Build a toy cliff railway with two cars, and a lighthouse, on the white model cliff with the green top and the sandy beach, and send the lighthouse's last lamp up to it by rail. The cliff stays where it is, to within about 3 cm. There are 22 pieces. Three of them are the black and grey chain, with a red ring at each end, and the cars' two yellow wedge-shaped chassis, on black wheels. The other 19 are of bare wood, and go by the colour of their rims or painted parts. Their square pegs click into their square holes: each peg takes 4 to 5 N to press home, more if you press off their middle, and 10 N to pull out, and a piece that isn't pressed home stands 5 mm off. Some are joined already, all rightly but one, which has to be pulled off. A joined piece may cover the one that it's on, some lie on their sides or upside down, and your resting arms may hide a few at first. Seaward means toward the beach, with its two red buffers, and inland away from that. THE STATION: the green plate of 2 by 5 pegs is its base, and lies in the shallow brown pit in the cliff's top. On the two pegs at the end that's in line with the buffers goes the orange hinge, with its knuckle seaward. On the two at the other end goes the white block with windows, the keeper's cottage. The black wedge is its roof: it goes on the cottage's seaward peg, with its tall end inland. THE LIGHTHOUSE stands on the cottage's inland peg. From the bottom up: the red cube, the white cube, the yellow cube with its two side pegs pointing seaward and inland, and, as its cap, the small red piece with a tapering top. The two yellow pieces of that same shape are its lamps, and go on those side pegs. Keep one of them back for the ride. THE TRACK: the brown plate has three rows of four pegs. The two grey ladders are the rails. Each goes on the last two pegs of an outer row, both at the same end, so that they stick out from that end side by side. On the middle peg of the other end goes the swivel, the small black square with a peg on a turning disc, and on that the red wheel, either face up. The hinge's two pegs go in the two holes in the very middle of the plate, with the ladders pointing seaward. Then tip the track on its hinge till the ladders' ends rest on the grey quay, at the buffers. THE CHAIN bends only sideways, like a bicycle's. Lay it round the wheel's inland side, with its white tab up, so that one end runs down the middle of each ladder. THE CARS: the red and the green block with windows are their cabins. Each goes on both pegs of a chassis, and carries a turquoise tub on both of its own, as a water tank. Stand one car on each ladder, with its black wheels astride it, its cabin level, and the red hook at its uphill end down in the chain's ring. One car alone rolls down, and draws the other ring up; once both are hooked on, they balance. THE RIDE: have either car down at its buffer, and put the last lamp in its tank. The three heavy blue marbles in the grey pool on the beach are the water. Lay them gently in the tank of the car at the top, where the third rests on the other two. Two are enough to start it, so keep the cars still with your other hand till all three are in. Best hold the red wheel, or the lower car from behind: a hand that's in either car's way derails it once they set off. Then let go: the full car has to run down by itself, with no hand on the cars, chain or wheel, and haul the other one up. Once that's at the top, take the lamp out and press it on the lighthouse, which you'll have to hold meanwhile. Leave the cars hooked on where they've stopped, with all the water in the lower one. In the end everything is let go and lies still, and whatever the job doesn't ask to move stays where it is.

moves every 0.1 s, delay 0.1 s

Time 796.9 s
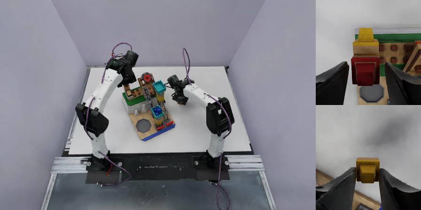C559 R540715390526587542586498449030 L454675397473580553589501545051

L500501500500500500472
L499501500500500500488
L499501500500500500488
L499501500500500500488
L499504499498500501490
L499507497497501501490
L500507497497501501490
L500507497497501501490
L499507497497501501490
L499507497497501501490
L499507497497501501490
L499507497497501501490
L499507497497501501490
L500507497497501501490
L500507497497501501490
L499507497497500501490
L499507497497500501490
L499507497497500501490
L499507497497500501490
L500507497497501501490
L499507497497501501490
L499506497497500501490
L500506497497500501490
L499503499498500500514
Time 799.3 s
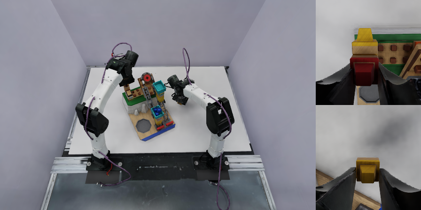C559 R540715390526587542586498449030 L454675397473580553589500545031

L499500500500500500512
L499500500500500500511
hold
L502497503
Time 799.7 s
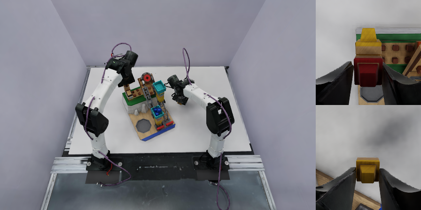C559 R540715390526587542586498449030 L453676397472581552589501545043

L501496505
L500495506
L500493508
L500493508
L500493508
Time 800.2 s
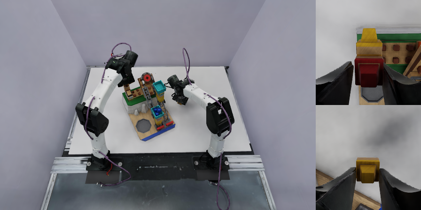C559 R540715390526587542586498449030 L453676397472581552589502545043

L501495506
L502496505
L502496505
L502496505
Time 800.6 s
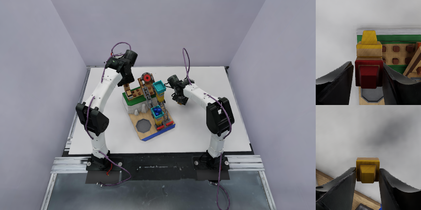C559 R540715390526587542586498449030 L453675398472581552589502545043

L502496505
L502496505
L502496505
L502497504
L502499502
L502500501
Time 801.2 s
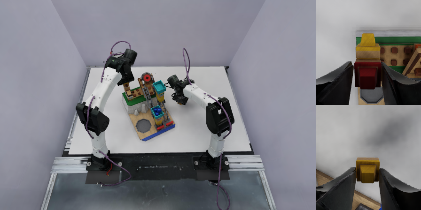C559 R540715390526587542586498449030 L453674399472580553589501545043

L502500501
L502500501
L502500501
L502500501
L502500501
L502500501
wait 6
L502500501
L503500501
L503500501
L502500501
hold
hold
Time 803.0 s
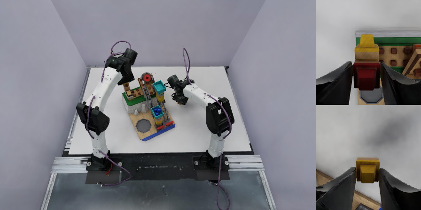C559 R540715390526587542586498449030 L453674399473580553589501545043

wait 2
L500500500
hold
L499500500500500500475
L499500500500500500475
L500500500500500500482
L499500499500500501488
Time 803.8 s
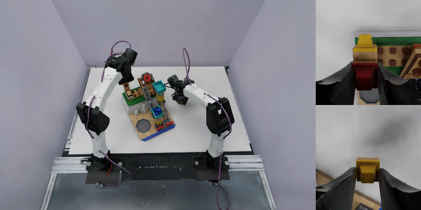C559 R540715390526587542586498449030 L453674399473580553589500545031

L499500499500500501488
L499500499500500501488
L498503498498500501490
L499506497497500501490
L499506497497500501490
L499506497497500501490
L499506497497500501490
L499506497497500501490
L499506497497500501490
L499506497497500501490
L499506497497500501490
L499506497497500501490
L499506497497500501490
L499506497
L499506497
R499496498501501501490 L499505497
R498492496502501502490 L499505497
R495481490506502506490 L499505497
R493470484509503509490 L499505497
R489452478514504515490 L499505497
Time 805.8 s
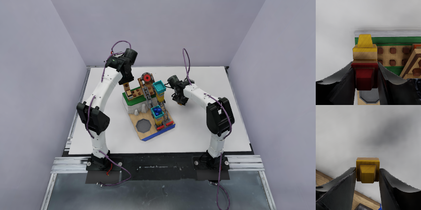C559 R541715388526587541586499449031 L453674399473580553589500545031

R483437476519505519490 L499505497
R478432473521505522490 L499505497
R477434471520506523490 L499505497
R478439471519506523490 L499505497
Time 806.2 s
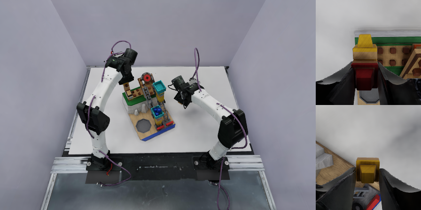C559 R539698381515582555582520447031 L453674399473580553589500545031

R480442471517507522490 L499505497
R481443470517507522490 L499505497
R482441470517507522490 L499505497
R487442470517508521490 L499505497
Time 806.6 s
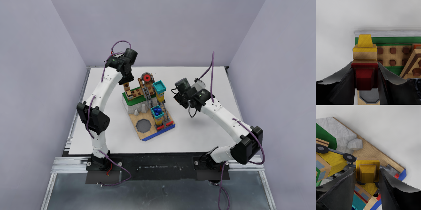C559 R532680373500573569573547451031 L453674399473580553589500545031

R490442470517509520490 L499505497
R491442471517510520490 L499505497
R491440472518511520490 L499505497
R492435474519511521490 L499505497
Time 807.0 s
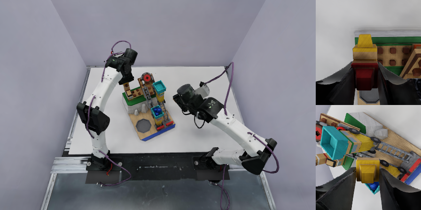C559 R527665363490560579561567457031 L453674399473580553589501545031

R494428475520512523490 L499505497
R496425476521512524490 L499505497
R497426477521513524490 L499505497
R495439484519513522490 L499505497
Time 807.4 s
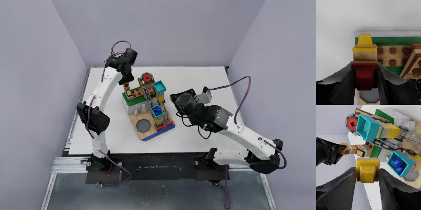C559 R520648353483543588545583468031 L453674399473580553589501545031

R493451491517513519490 L499505497
R488472504514513516490 L499505497
R479485512512512514490 L499505497
R473499519510511513490 L499505497
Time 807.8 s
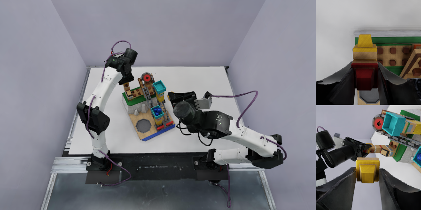C559 R516638350485528595531592477031 L453674399473580553589501545031

R468511520508509510490 L499505497
R473510516507506508490 L499505497
R473508516507506509490 L499505497
R474507517507506510490 L499505497
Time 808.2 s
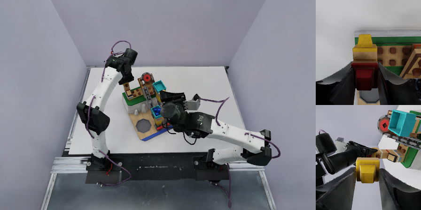C559 R508643355489523597526595480031 L453674399473580553589501545031

R478506516507506508490 L499505497
R474512518506505506490 L499505497
R474513519506506506490 L499505497
R478509518506506506490 L499505497
